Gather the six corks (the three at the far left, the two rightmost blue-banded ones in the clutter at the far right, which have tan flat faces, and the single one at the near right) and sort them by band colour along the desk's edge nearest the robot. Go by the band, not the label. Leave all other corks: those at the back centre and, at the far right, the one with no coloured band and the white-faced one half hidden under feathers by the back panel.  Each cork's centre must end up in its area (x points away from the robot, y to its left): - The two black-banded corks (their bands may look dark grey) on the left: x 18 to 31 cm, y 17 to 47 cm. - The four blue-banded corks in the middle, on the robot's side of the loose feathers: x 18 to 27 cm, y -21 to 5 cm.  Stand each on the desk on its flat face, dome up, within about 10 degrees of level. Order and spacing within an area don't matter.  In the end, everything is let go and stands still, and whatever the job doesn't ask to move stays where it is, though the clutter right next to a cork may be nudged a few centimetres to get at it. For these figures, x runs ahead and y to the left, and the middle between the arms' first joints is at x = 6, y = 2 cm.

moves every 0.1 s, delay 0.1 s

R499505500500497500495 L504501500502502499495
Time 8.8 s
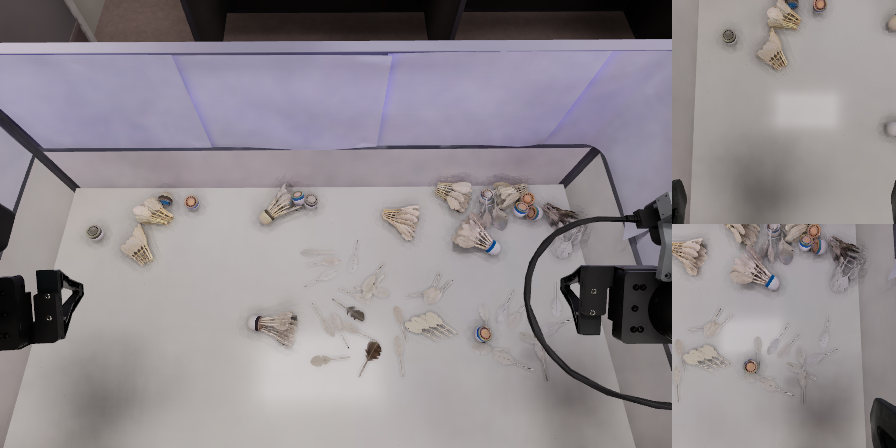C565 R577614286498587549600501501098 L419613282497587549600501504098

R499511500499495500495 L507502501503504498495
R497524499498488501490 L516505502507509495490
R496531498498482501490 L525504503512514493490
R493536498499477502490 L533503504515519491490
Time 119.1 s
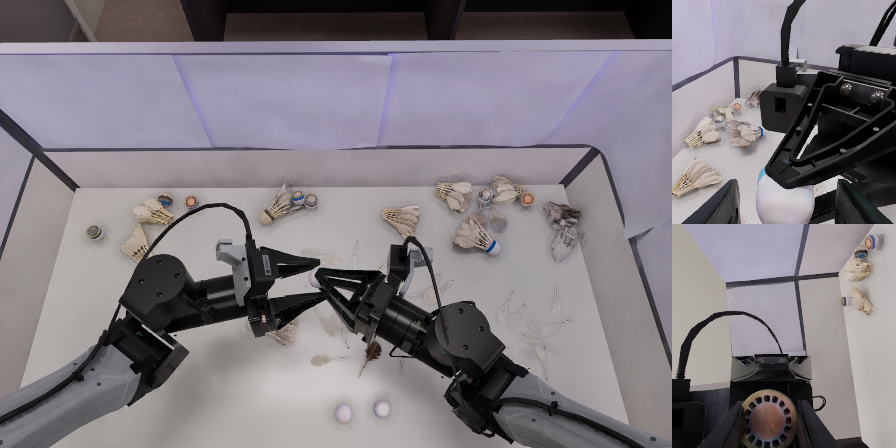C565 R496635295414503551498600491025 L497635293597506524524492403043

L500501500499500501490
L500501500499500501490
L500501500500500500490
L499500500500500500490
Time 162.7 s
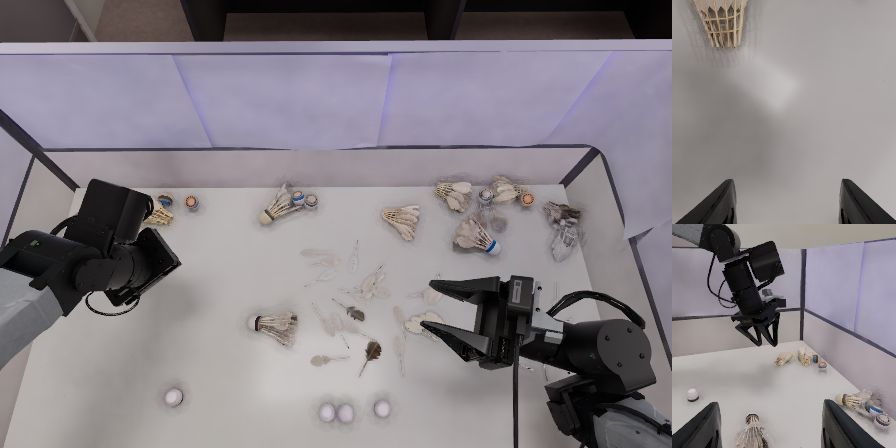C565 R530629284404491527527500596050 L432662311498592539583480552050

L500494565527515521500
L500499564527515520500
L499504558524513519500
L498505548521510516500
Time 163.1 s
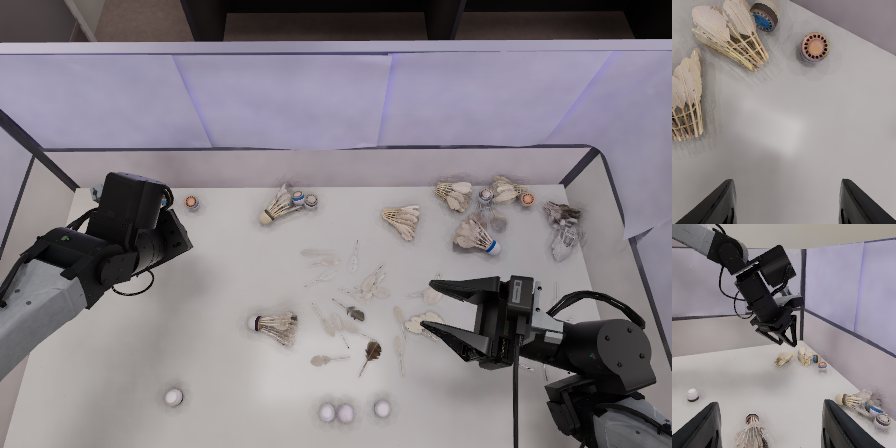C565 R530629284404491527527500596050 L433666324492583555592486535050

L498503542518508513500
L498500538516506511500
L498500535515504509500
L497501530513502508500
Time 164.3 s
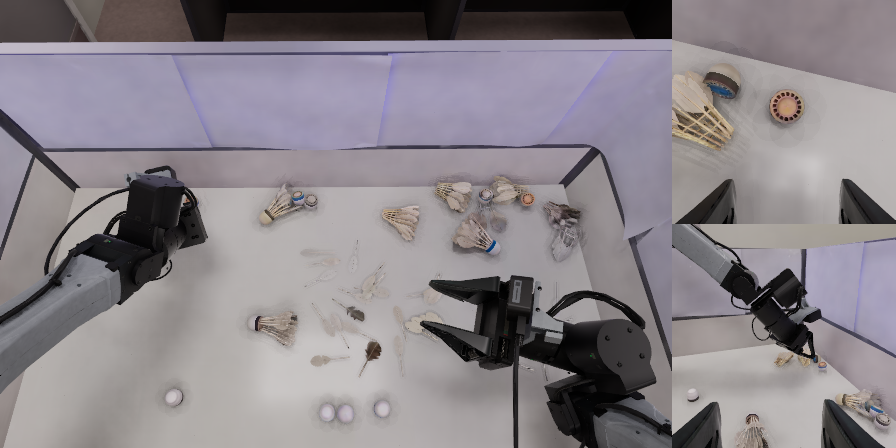C565 R530629284404491527527500596050 L434672335491575566597491523050

L494495516507498504500
L494496515507498504500
L494495515507498504500
L494495515507498504500
L494495515507498504500
L494495515507498504500
L494495515507498504500
L494495515507498503500
L494496515507498503500
L495496513506498503500
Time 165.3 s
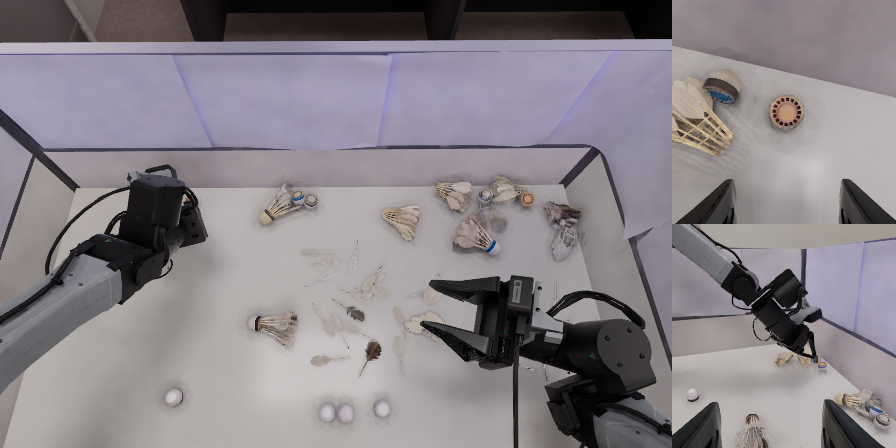C565 R530629284404491527527500596050 L434672336490574567597492523050

L495496512505498503500
L496496511505498502500
L496496511505499502500
L496495511505499502500
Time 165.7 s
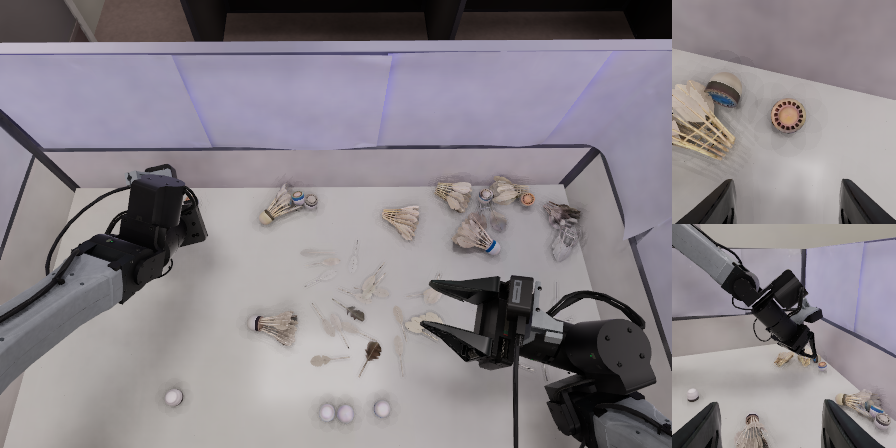C565 R530629284404491527527500596050 L434672336490574567597492523050

L496495511505499502500
L496495511505498502500
L496495511505498502500
L496495511505498502500
L497496511505499502500
L497496511505499501500
L497496510504499501500
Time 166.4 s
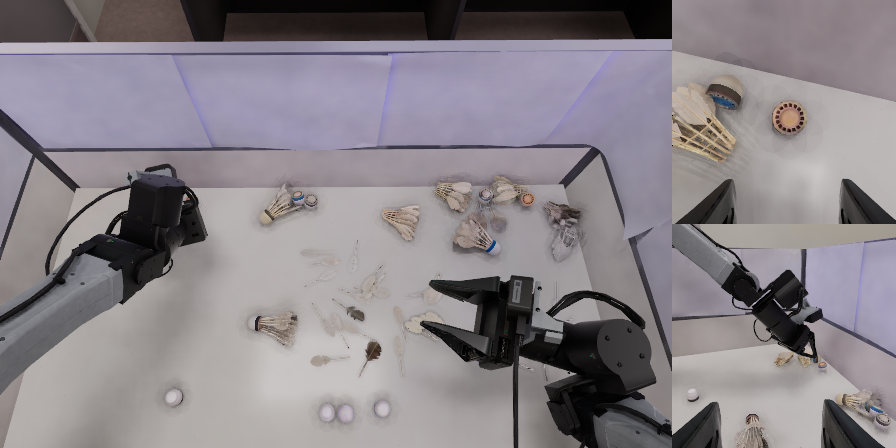C565 R530629284404491527527500596050 L433672336489573567597493523050

L497495509504499501500
L497495509504499501500
L498495508504499501500
L498495508504499501500
L498496508504499501500
L498496508504499501500
L498496508504499501500
L498496507503499501500
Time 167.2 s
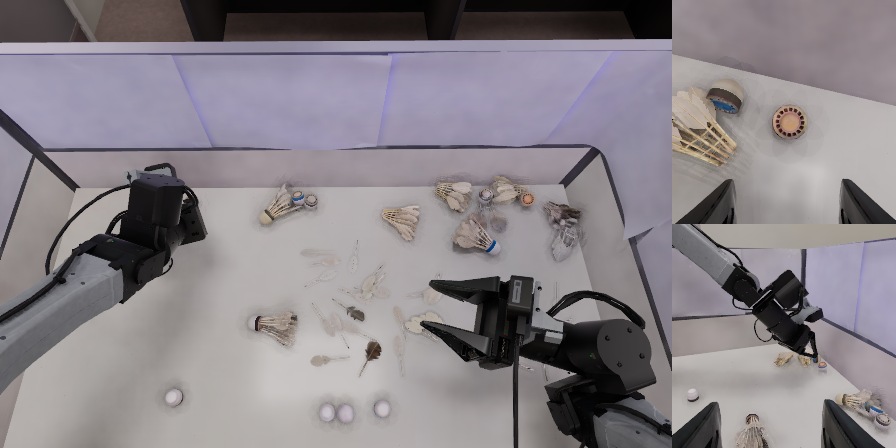C565 R530629284404491527527500596050 L433672337489573568597493524050

L498496507503499501500
L498497507503499501500
L498497507503499501500
L498496507503499501500
L498496507503499501500
L498497507503499501500
L498497507503499501500
L498496507503499501500
L498497507503499501500
L498497507503499501500
L498497507503499501500
L498497507503499501500
L498496507503499501500
L498496507503499501500
L499495506
L499495506
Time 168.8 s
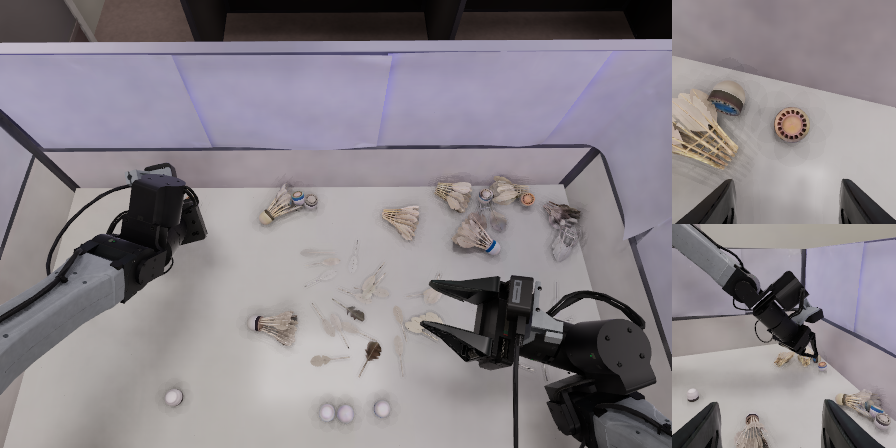C565 R530629284404491527527500596050 L433672337488572568597494524050

L500495505
L500495505
L500495505
L500495505
L500495505
L500495505
L500495505
L500496505
L500496504
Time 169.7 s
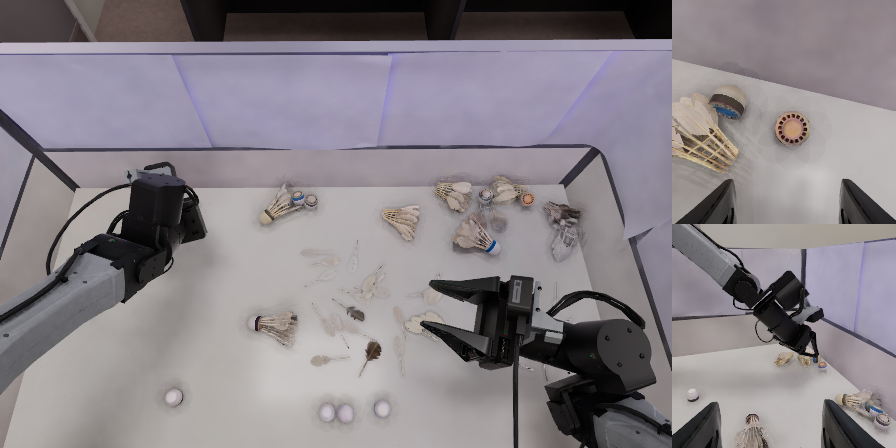C565 R530629284404491527527500596050 L433672338487571569597493524050

L500498502
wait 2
L500503504
L500506507
L500516514
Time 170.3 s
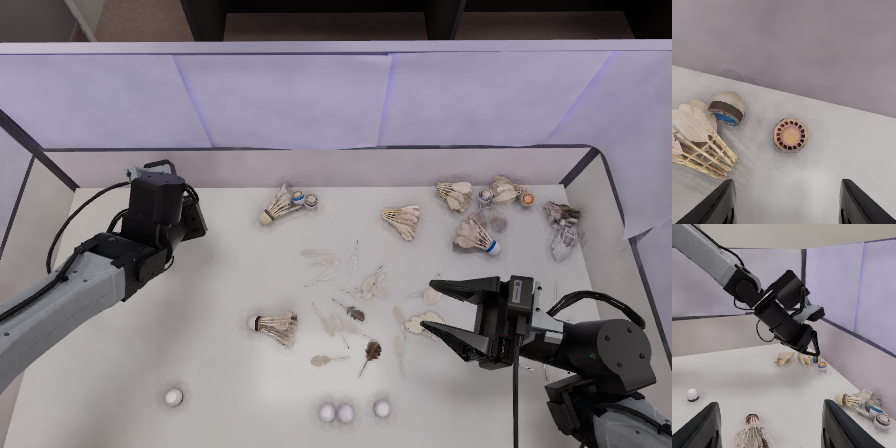C565 R530629284404491527527500596050 L433672339487571570597493525050

L499521518
L500518515
L500515513
L502510512
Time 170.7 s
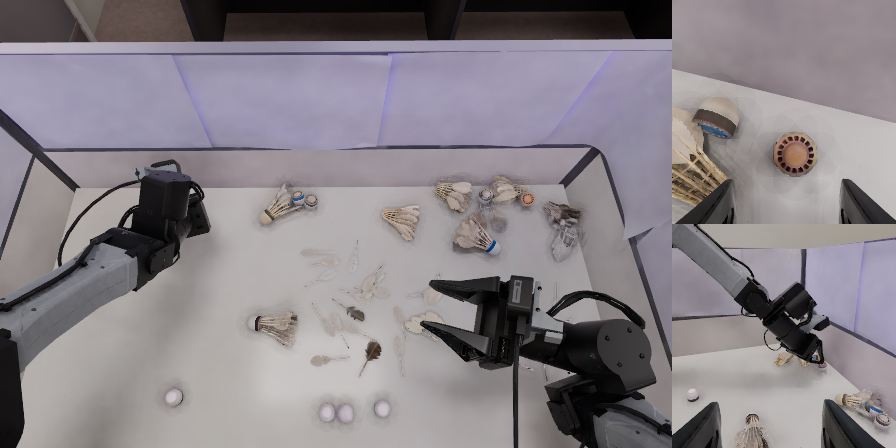C565 R530629284404491527527500596050 L431680343486572568597495526050

L503508514502502498500
L503508511
L503508508
L504507507
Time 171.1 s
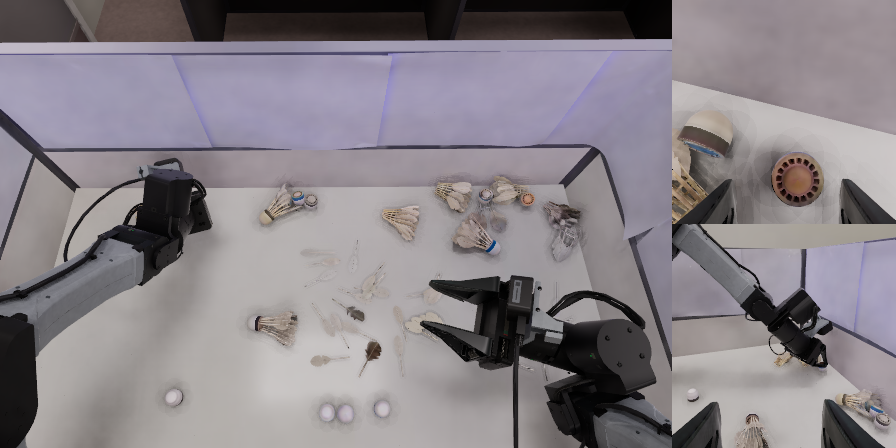C565 R530629284404491527527500596050 L431682347485571569596495526050

L504507507
L504507506
L504506504
L505506504
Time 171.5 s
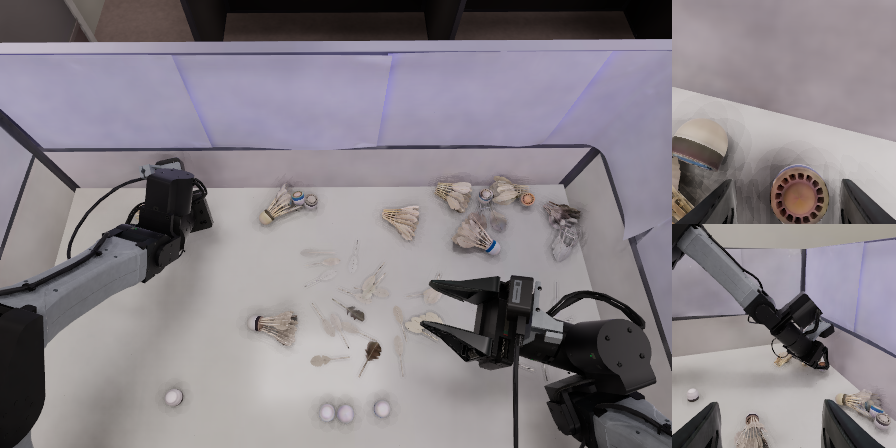C565 R530629284404491527527500596050 L430685348485570570596495526050

L505505505
L505504504
L504503502
L504502501
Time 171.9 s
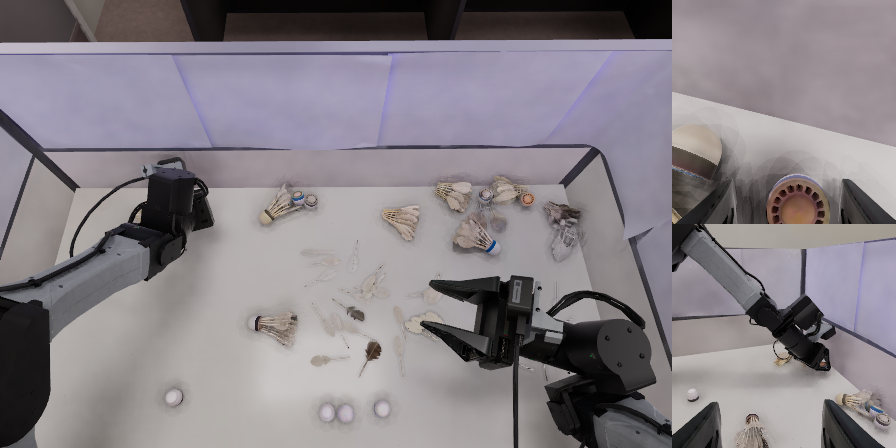C565 R530629284404491527527500596050 L430686349485570570597495526050

L505501500
L505501500
L505502500
L505502500
L505502500
L505502500
L505502500
L504502500
L503501500
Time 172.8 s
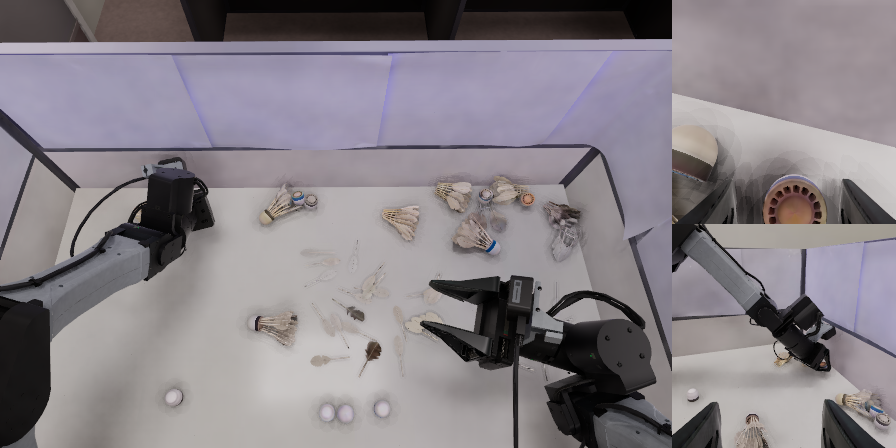C565 R530629284404491527527500596050 L431686349487570570597493525050

hold
hold
hold
hold
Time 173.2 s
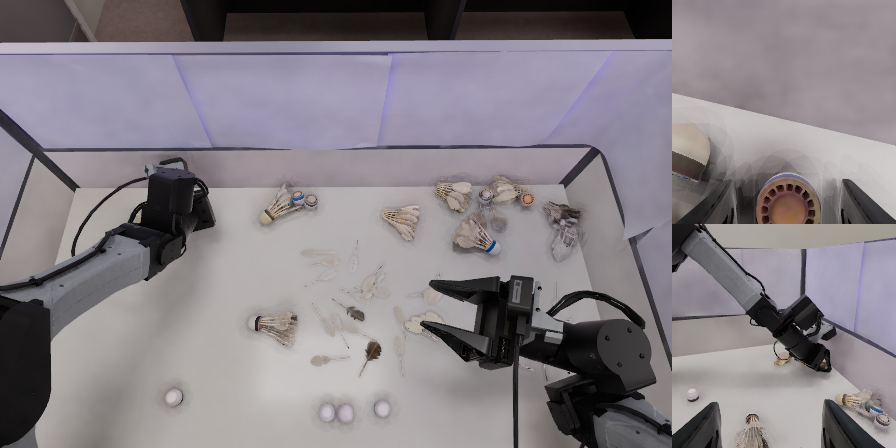C565 R530629284404491527527500596050 L432686350488571570597493524050

L500500500500500501495
L500500500500500501495
L499500500500500501490
L500500499500499500490
L499500499500499500490
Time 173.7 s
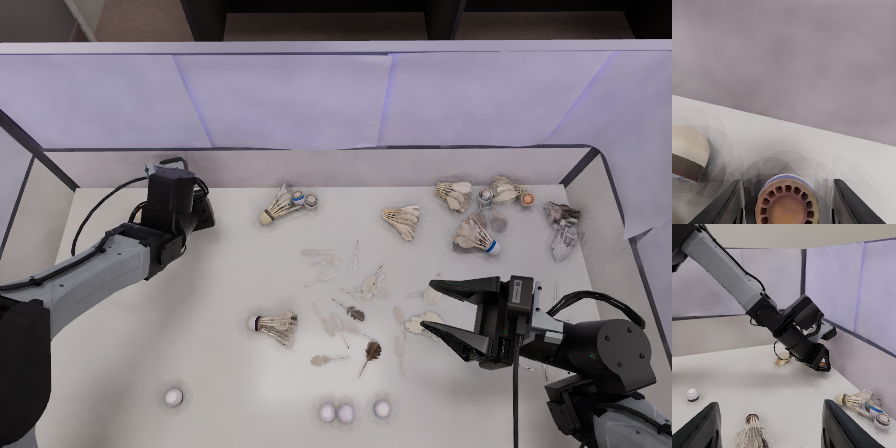C565 R530629284404491527527500596050 L432686350488571570597493524036

L499500499500499500490
L500500499500499500490
L499500499500499500490
L499500499500499500490
